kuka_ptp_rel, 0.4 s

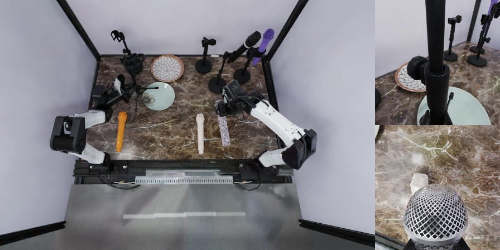R joints 40 83 72 -58 -6 28, 252 -193 176, 22 30 -93, 19 -95 -26, 38. L joints -4 93 36 46 42 4, 404 258 177, 68 -72 -14, -72 -69 6, 14. Camera -144 -14 1034, 35 -1 -94, -1 -100 1

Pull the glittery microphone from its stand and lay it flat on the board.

R: PTP_REL {A1 -1.11, A2 6.29, A3 -10.90, A4 8.02, A5 5.34, A6 3.27}
R: GRIP(0.0)
L: PTP_REL {A1 3.58, A2 14.25, A3 0.38, A4 15.06, A5 -6.49, A6 -0.75}
L: GRIP(0.0)
